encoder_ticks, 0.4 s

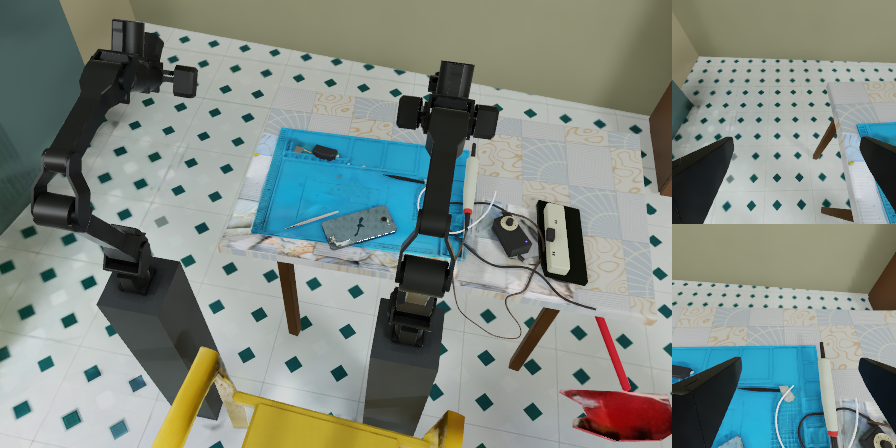R joints -1 70 75 -44 0 -1, 353 -301 289, 77 -1 -63, 0 -100 2, 86. L joints 0 70 74 -43 0 1, 354 298 283, 77 0 -64, -1 -100 -1, 86. Camera -535 -261 1148, 56 12 -82, 20 -98 0
2041,2843,2897,1545,2050,2036,86,2046,2845,2884,1553,2049,2055,86

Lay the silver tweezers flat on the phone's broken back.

2107,2824,2867,1543,2108,2098,86,2046,2846,2884,1553,2049,2055,86
